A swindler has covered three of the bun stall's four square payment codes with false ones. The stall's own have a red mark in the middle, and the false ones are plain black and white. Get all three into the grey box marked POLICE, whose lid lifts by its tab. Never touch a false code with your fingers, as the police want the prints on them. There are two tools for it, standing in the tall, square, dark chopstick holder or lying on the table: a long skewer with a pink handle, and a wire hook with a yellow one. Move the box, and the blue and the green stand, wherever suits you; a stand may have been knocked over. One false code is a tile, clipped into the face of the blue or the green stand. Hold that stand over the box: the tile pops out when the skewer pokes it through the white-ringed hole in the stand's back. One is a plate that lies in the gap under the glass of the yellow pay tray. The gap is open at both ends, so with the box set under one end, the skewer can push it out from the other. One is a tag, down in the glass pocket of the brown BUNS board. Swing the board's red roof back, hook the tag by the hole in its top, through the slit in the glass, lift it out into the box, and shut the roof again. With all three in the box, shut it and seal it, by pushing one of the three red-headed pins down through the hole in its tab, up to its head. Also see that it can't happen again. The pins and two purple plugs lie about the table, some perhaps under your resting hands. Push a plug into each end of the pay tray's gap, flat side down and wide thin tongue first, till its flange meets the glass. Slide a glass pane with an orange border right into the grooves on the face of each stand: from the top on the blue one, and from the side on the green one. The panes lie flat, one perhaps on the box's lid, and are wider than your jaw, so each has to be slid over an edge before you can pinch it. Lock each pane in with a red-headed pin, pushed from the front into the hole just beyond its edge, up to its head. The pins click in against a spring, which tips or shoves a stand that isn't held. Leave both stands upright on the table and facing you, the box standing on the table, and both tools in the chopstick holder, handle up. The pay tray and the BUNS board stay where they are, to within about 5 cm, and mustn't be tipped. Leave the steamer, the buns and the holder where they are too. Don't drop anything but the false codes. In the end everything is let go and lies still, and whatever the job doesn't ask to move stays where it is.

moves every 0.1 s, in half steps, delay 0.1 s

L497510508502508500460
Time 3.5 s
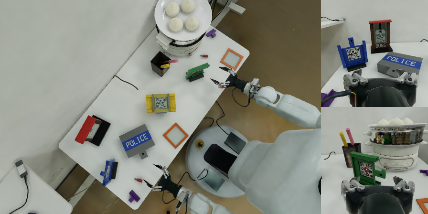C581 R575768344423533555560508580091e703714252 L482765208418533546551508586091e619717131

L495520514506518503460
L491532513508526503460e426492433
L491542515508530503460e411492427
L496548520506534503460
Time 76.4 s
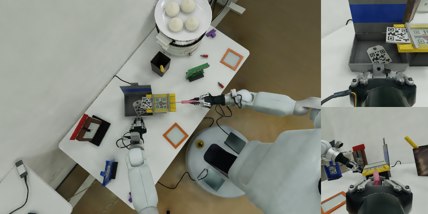C581 R539771301400502495496526596016e688723278 L468785279497569572600501504030e495674162

R482500500
R482500500
R482498500
R490500499
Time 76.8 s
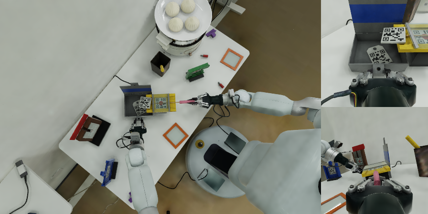C581 R536771301400502495496526596016e686724278 L468785279497569572600501504030e495674162

R494500499
hold
hold
hold
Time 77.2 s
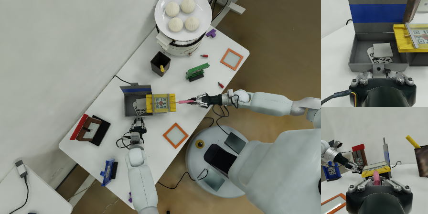C581 R535771301400502496496526596016e685724278 L468785279497569572600501504030e495674162

R516500500
R534500501
R554500503
R562500506
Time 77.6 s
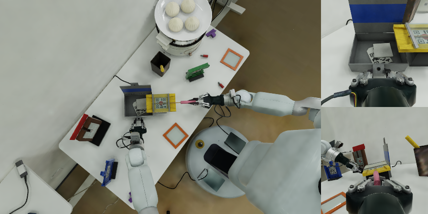C581 R539771300400502495496526596016e688723278 L468785279497569572600501504030e495674162

R566500504
R566500504
R566500504
R564500504
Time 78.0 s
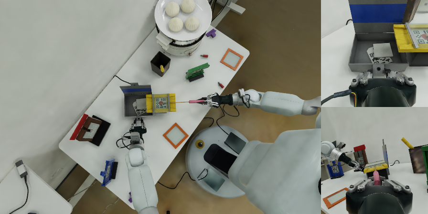C581 R553771301400502495496526596016e696717277 L468785279497569572600501504030e495674162

R540500502e522486484
R534496501e520488480
R534492503
R536494503
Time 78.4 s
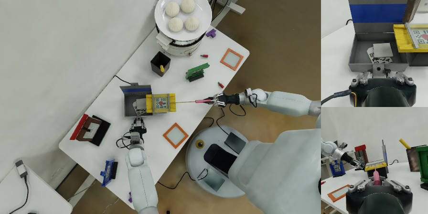C581 R560771301400502495496526596016e701713276 L468785279497569572600501504030e495674162

R524494502
R528484503
R538474504e530474483
R528482503e522482482
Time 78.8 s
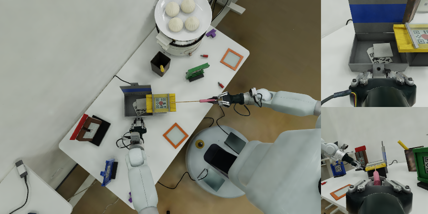C581 R566769302400502495496526596016e704710275 L468785279497569572600501504030e495674162

R510494503
hold
hold
hold
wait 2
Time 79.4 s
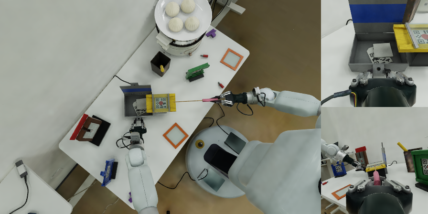C581 R568767302400502496496526596016e706708273 L468785279497569572600501504030e495674162

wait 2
L497492494500498500490
L493482489500494500490
L474482475500484500490
L462484472502478500490
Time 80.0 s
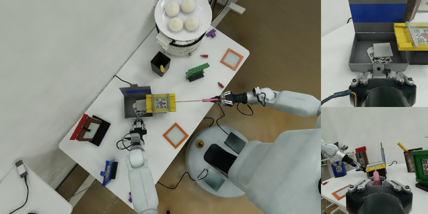C581 R568767302400502495496526596016e706708273 L466785276493570571600501509030e495673159

L470484481502482500490
L477486488502486500490
L477486490504486500490
L473486487504486502490
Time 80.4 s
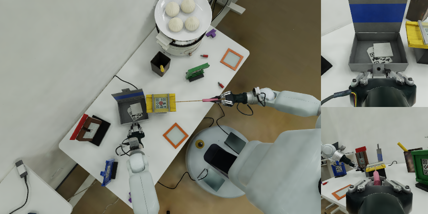C581 R568767302400502495496526596016e706708273 L462785271486571569598501519030e496672155

L479486492504490502490
L484486498502492500490
L486486503502494500490
L487490505e505510492
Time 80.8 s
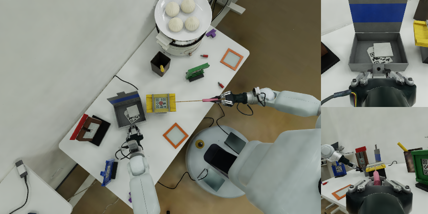C581 R568767302400502495496526596016e706708273 L459785268481571568597501526030e496673153

L486496503504496500490e505512492
L484500500504494500490
L482502498502494502490
L488502499
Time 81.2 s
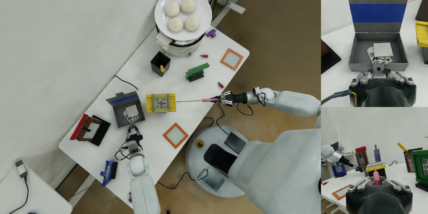C581 R568767302400502495496526596016e706708273 L458785268479569569596501528030e497674152

L490500497
L492500497
L492500497
L492500497
L492500497
L492500497
L492500497
L492500497
L492500497500498500515
L492500497500498500515
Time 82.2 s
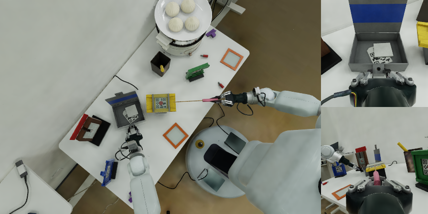C581 R568767302400502495496526596016e706708273 L458785268479569569596501528030e497675152

L492500497500498500512
L496494504
L496494504
L498494504
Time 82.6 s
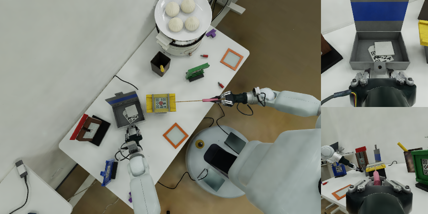C581 R568767302400502495496526596016e706708273 L457786267478570568596501529043e497675152

L498496502
L503484488
L508472477
L513460465
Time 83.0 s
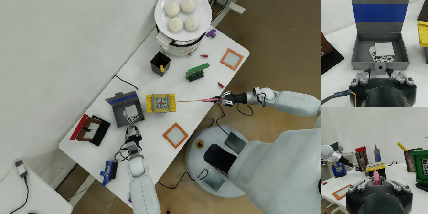C581 R568767302400502495496526596016e706708273 L457783265478569569596501530043e497673149

L520456462
L514474477
L508492497
L508502503
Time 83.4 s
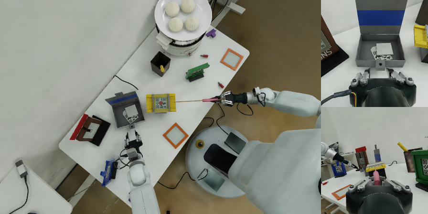C581 R568767302400502495496526596016e706708273 L458777260478569569595501530043e499669142

L506502501
L506502501
L504502500
hold
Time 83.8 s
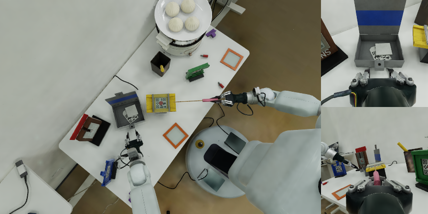C581 R568767302400502495496526596016e706708273 L459777260478569569596501529043e499669142

hold
L484480496498492500460
L466458495498484498460
L439430504500476498469
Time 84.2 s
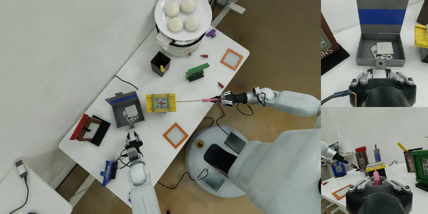C581 R568767302400502495496526596016e706708273 L456775259475571566594500535010e498667142

L423420509498472500489
L416414514498472500500
L416416516500470498500
L410416516500470500500e492496521
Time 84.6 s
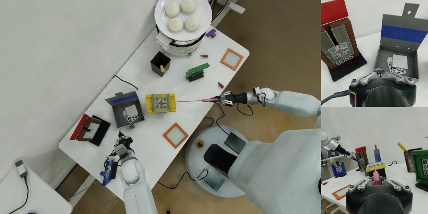C581 R568767302400502495496526596016e706708273 L440760260463573558584500554000e497664144

L408418513498470500500e489496527
L410418514498470498500
L410418514498470500500
L405418511500468500500
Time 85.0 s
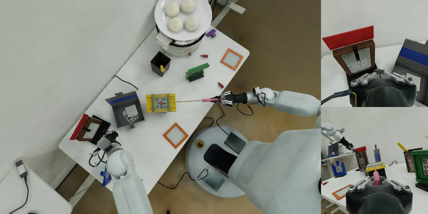C581 R568767302400502495496526596016e706708273 L425746262454575548572500569000e495662150

L407422511500470498500
L407426507498470500500
L409428507498470500500e487464575
L435456506500480498500e492466560
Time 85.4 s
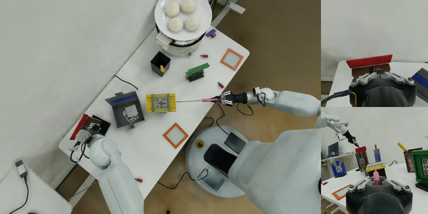C581 R568767302400502495496526596016e706708273 L408732265447577536556500583000e492659161

L454478496498488502500
L471500489498492500500
L482500500500494500500
L482498498500494500500e500480522
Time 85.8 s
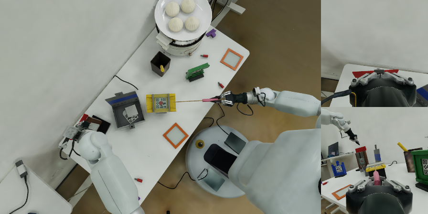C581 R568767302400502495496526596016e706708273 L400728265444577531549501587000e491655170

L484498500500494500500e500476522
L478492496498494502500
L484496496
L492498497
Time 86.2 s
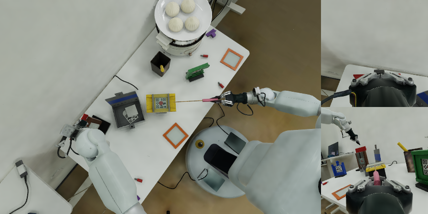C581 R568767302400502495496526596016e706708273 L397728266443577529546501589000e491652173

L496500498
hold
hold
L496512500
L494526501
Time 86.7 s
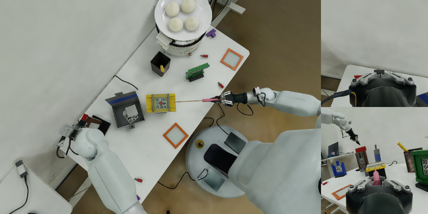C581 R568767302400502495496526596016e706708273 L396728266443577528546501589000e491652174

L492538499
L492542499
L500532496e500500504
L511524491502498502500e499492490
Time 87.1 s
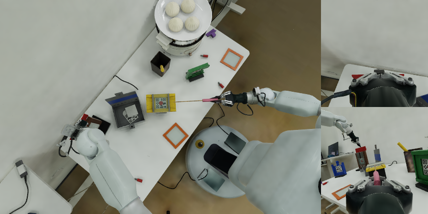C581 R568767302400502495496526596016e706708273 L395734266443577529546501589000e491655176

L523508486503500506500
L538504480503502506500
L544510482505502509500
L543514488505502511500
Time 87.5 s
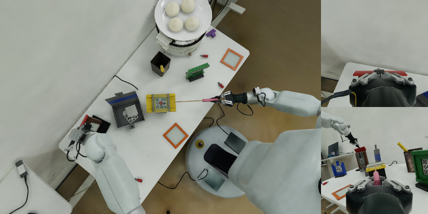C581 R568767302400502495496526596016e706708273 L399735263439573530545500590000e492654169

L543530490505502511500
L537536491507502513500
L529538491505502511500
L523536494503500508500
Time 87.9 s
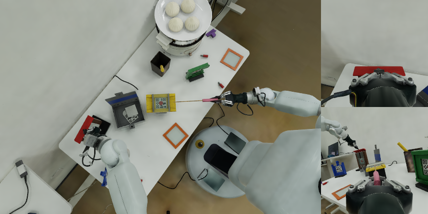C581 R568767302400502495496526596016e706708273 L405739260432565534545501589000e492656161

L510520497
L508512499
L513490493
L525480486
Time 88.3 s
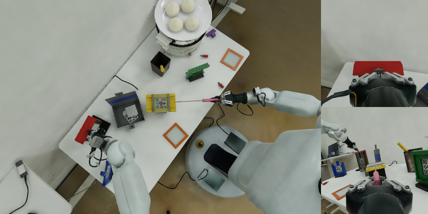C581 R568767302400502495496526596016e706708273 L408742259430563534545501589000e493658158

L534468485
L539464488e510496457
L527476495e507502471
L512492503
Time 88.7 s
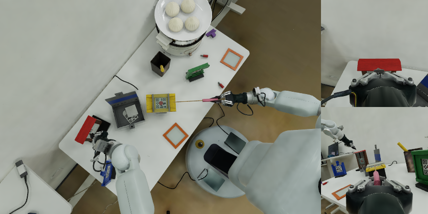C581 R568767302400502495496526596016e706708273 L413737256430563534544501590000e494656153

hold
hold
hold
L505492492496510498540
L507486485492518495540
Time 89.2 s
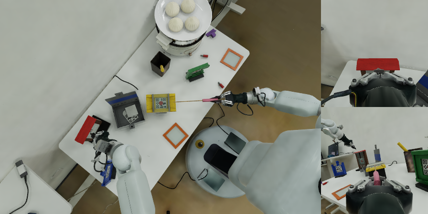C581 R568767302400502495496526596016e706708273 L415737256431563535546501589004e494656151

L506486460490522495531
L511496447488528495512
L510506435487528493500
L510508435485528493500
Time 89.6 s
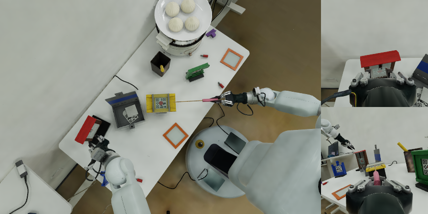C581 R568767302400502495496526596016e706708273 L417736248441569542562506578039e497652141

L510508435485530493500
L506510432487528493500
L503512430487526493500
L506512432487528493500
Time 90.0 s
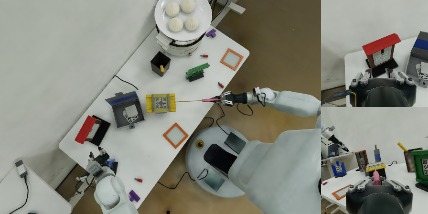C581 R568767302400502495496526596016e706708273 L421738235456577546579509560039e502649132

L505510430486528495500
L503512430484528494500
L502514432485528493500e504476496
L502514432485526493500e502474502
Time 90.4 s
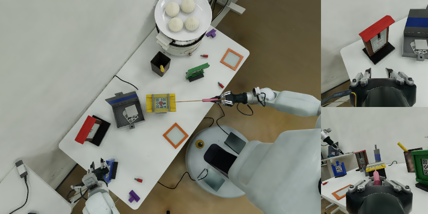C581 R568767302400502495496526596016e706708273 L424741222471584546592510539039e504647128

L501514430484528494500
L502514434486528495500
L500516434487528493500
L498520434485528493500
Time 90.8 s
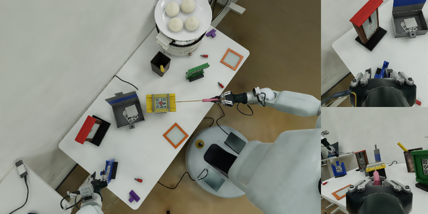C581 R568767302400502495496526596016e706708273 L426745207488591541599507514039e503643130

L494520439486526495500
L495520449488522495500
L496520455490516497500
L496512476494508499500
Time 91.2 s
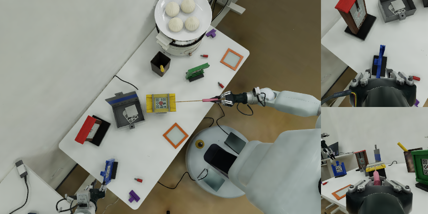C581 R568767302400502495496526596016e706708273 L426749198497594535600504497039e501642133

L498510480494506497500
L500510482494510497500
L496510480496510498500
L498510480496508498500
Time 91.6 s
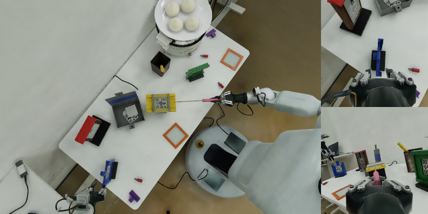C581 R568767302400502495496526596016e706708273 L426751194501595532600502490039e500643136

L496510482496506500500
L499508486496506500500
L500508484496506498500
L499506488496506498500
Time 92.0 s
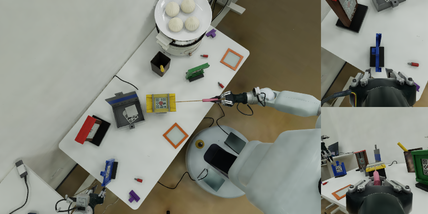C581 R568767302400502495496526596016e706708273 L426752191504596529599501486039e499643138

L497504492
L498502496
hold
hold
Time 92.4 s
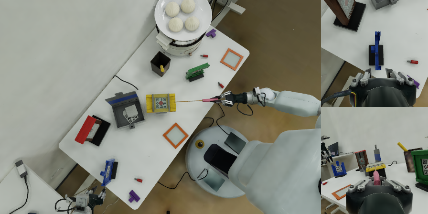C581 R568767302400502495496526596016e706708273 L426753190505596528599500484039e499644139

L500514500
L502528504
L503534506
L501530508
L499526508
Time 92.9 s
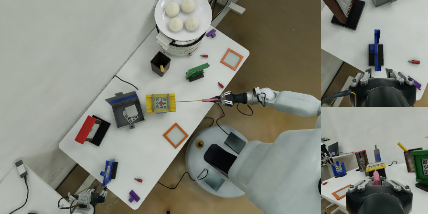C581 R568767302400502495496526596016e706708273 L426758190505596527599500484039e498645141

L499514506
L500512504
L498512504
L500514504
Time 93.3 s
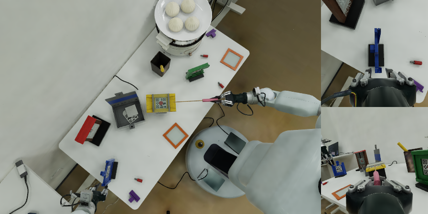C581 R568767302400502495496526596016e706708273 L427762191505596527599500484039e497647142

L499512506
L499512506
L499514506
L498508504500500502460
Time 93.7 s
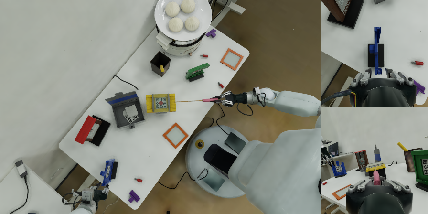C581 R568767302400502495496526596016e706708273 L427765192505596527599500484039e497648143

L498502504500500502460
L502498502502500500473
L500498502502500500482
L500498502500500500482
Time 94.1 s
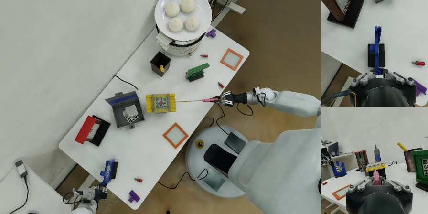C581 R568767302400502495496526596016e706708273 L427766192504596527599500484018e497649143

L500498504500500500482
hold
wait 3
R500482500502500498490 L500482500
R498464500 L500464500
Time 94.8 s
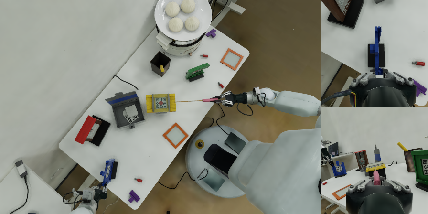C581 R568767302400503496496526596016e707708273 L427765192504596527599500484018e497648143

R484454496514494501490 L500448504502502502490
R470458495524490500490 L501442508504504504490
R456460500532490501490e487512509 L508456525507510515490
R448460501538488504490e479520510 L512470541512516523490
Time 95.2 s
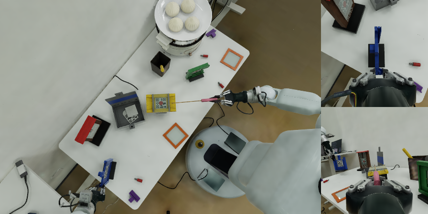C581 R564760301400504491492514599016e708706275 L426755194501596529598504482018e499644138

R445460503538488506490 L527482555516520524490
R446462501536488503490 L527484559516522526490
R446464499538488504490 L527486559516522526490e527516452
R448464497538488506490 L526486561516522526490e524520456
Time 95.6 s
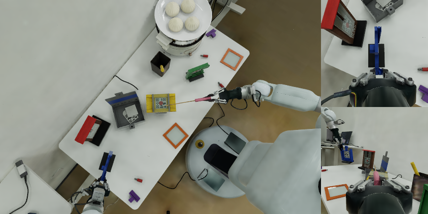C581 R554754300401506484483487598016e703710278 L429751203487591539592525470018e505643128

R454468498537488510490 L524490563516522526490
R458470496537490512490 L526494563516522526490
R458474498535492513490 L525496559515520528490
R460474498535490513490 L525500557515520528490
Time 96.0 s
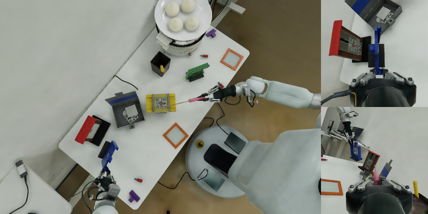C581 R545748299403505478477460589016e698714282 L432749215476582551579547461018e508646122

R462476500535490513490 L527504557516522526490
R462476500535492515490 L525508555514522525490
R464480499533492517490 L523510552514520525490
R466480499533492517490 L523512554514522525490
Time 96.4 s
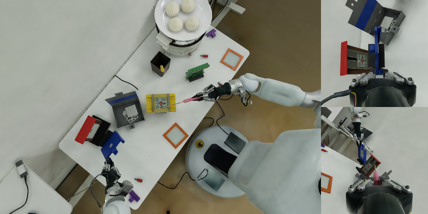C581 R538744298404502472477436573016e691719284 L435748227468570564560567457018e509648121

R466480501533492517490 L523514554514522525490e488524517
R466478501532492519490 L521516552514520525490e486528521
R466480501532492519490e463510529 L517514552516520526490
R466480501530492519490e471492555 L517514554514520525490
